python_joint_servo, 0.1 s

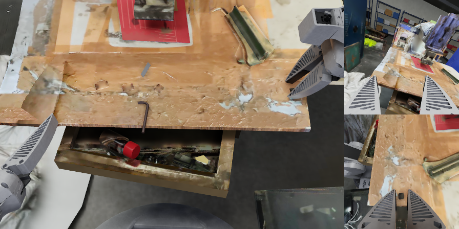R joints 12 -61 -97 -84 23 -14 69, 537 -255 19, -1 34 -94, 100 3 0, 30. L joints 141 -16 -9 -167 -17 30 -12, 355 249 134, 93 -3 -37, 9 -95 31, 119. Camera 43 -23 774, 48 2 -88, 5 -100 0
right.servo_j([0.211, -1.073, -1.684, -1.458, 0.398, -0.245, 1.206])
right.gripper.move(0.030)
left.servo_j([2.469, -0.284, -0.154, -2.909, -0.292, 0.528, -0.209])
left.gripper.move(0.119)

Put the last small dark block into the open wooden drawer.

right.servo_j([0.210, -1.071, -1.687, -1.458, 0.397, -0.245, 1.209])
